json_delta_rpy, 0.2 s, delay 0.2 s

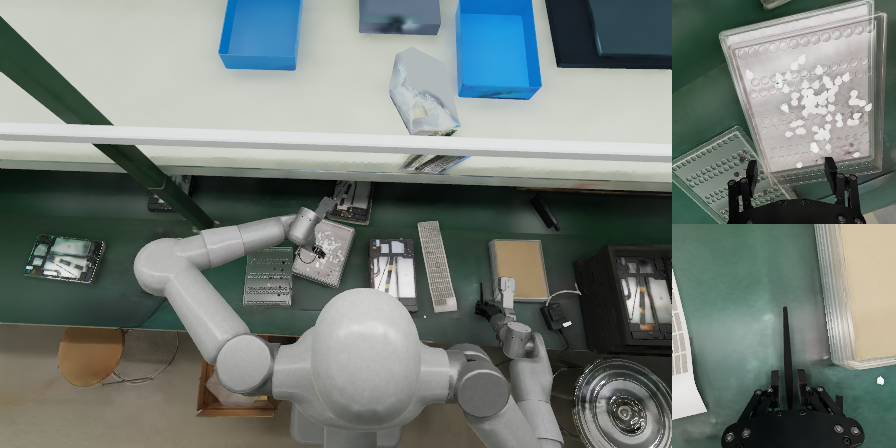R 193 -444 14, 46 -2 -89, -5 -100 -1, 18. L 340 149 114, 0 0 -100, -43 -90 0, 70. Camera 61 46 1282, 30 2 -95, 4 -100 -1

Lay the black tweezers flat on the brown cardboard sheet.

{"right": {"position": {"x": 0.8, "y": -0.2, "z": 0.4}, "grip": 0.17}, "left": {"grip": 1.00}}
